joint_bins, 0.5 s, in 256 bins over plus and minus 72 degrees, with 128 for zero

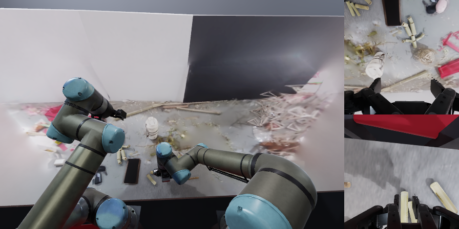R joints 131 -82 128 -136 -91 31, 240 89 49, 0 0 -100, -18 98 0, 26. L joints 72 -127 113 -103 -82 -15, 370 352 417, 46 1 -89, 1 100 2, 88. Camera -123 58 962, 70 1 -71, 4 -100 3

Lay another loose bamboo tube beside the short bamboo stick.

128 134 130 120 128 128 76 128 128 128 128 128 128 255
